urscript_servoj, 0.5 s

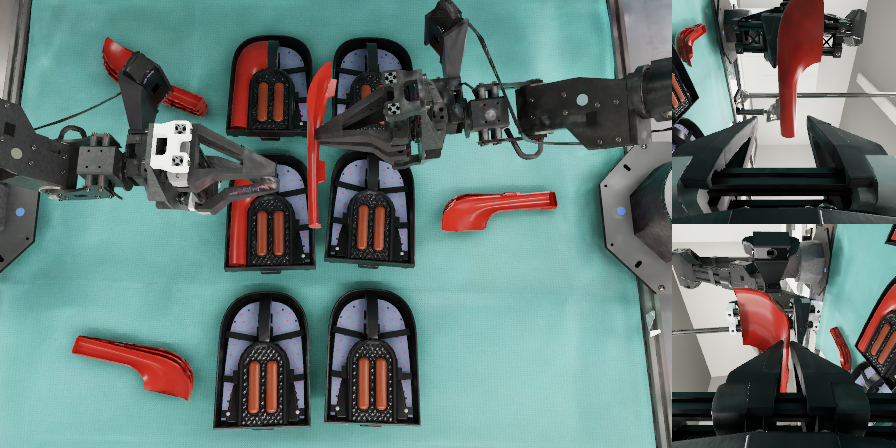R joints -12 -2 48 -25 -40 108, 37 -8 219, -7 99 -14, 1 -14 -99, 5. L joints -1 -5 60 0 -56 -91, -8 54 220, -1 -100 1, 1 1 100, 46. Camera -192 -10 791, 23 -1 -97, 1 -100 1
servoj([-0.2094, -0.0344, 0.8367, -0.4343, -0.7064, 1.8815]) # right
rq_move(237) # right
servoj([-0.0251, -0.0792, 1.0473, -0.0045, -0.9795, -1.5843]) # left
rq_move(79) # left

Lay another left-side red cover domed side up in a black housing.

servoj([-0.2013, -0.0297, 0.8464, -0.4346, -0.7085, 1.8821]) # right
rq_move(255) # right
rq_move(77) # left
